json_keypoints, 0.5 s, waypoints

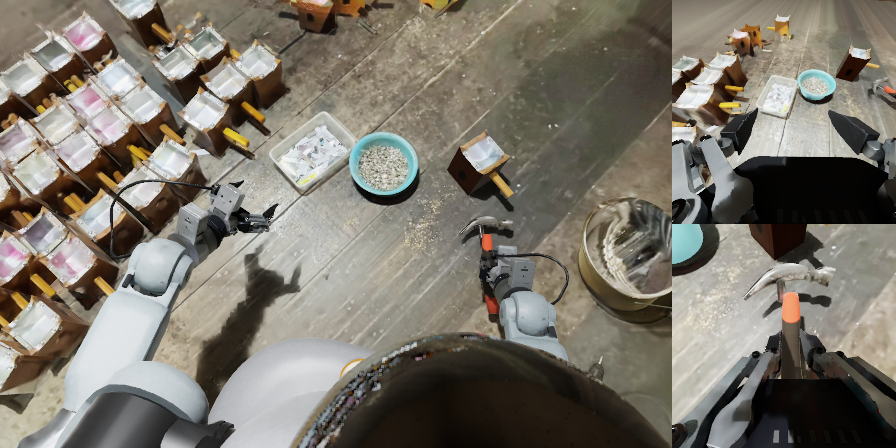R 502 -233 60, 59 14 -80, 23 -97 0, 25. L 420 327 285, 79 -22 -57, -27 -96 0, 92. Camera 106 56 1236, 30 9 -95, 30 -96 0
{"right": {"points": [430.7, -249.3, 155.8, 496.4, -211.0, 60.3, 506.7, -254.7, 60.4]}, "left": {"points": [325.4, 353.9, 354.0, 404.7, 273.2, 285.0, 435.3, 381.2, 285.2]}}

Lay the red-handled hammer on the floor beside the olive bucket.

{"right": {"points": [485.3, -295.2, 153.6, 556.7, -280.4, 57.8, 558.1, -300.3, 57.8]}}
